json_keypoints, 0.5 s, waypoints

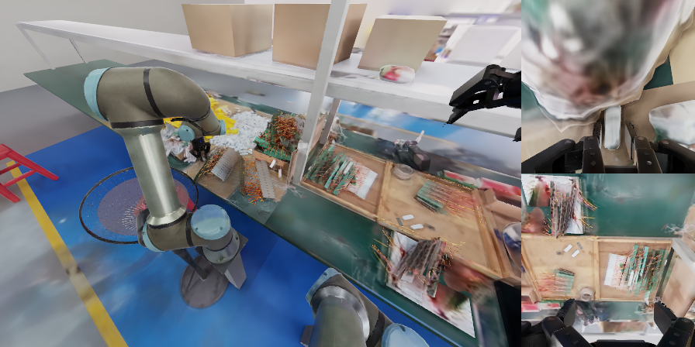R 324 -189 559, 49 0 -87, 0 100 0, 87. L 338 752 18, 0 0 -100, 98 -19 0, 30. Camera -121 0 716, 57 38 -73, 55 -83 0
{"right": {"points": [265.1, -189.1, 663.7, 324.5, -242.8, 559.5, 324.4, -135.6, 559.3]}, "left": {"points": [337.7, 751.8, 137.6, 362.2, 747.3, 17.7, 313.5, 756.9, 17.6]}}

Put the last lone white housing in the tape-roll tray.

{"right": {"points": [265.0, -188.6, 662.7, 324.4, -242.2, 558.4, 324.3, -134.9, 558.4]}, "left": {"points": [337.2, 750.6, 132.3, 353.1, 747.9, 12.3, 320.7, 754.2, 12.4]}}
